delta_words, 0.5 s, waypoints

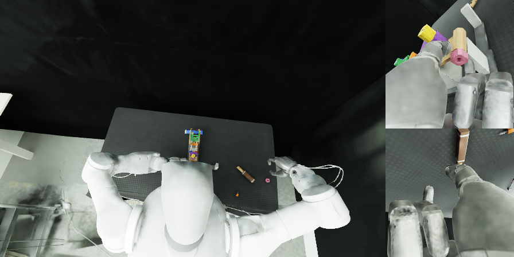R 491 1098 263, -23 97 0, -4 -1 -100, 34, tips -44 -75 198, -40 -115 196, -21 -77 97, -3 -80 91, 17 -87 79. L -8 1148 308, 100 3 -7, -3 100 -4, 33, tips -46 80 195, -43 119 195, -20 80 100, 0 82 92, 19 85 84. Camera 1242, 2 90 43, 100 -2 0

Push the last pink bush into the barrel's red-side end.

R right 29 down 19 near 57 cw 5 tipleft 2 open 2t500499500i500501500m500500500 L right 0 tipaway 0 open 2t500500500i500499500r500500500l500500500
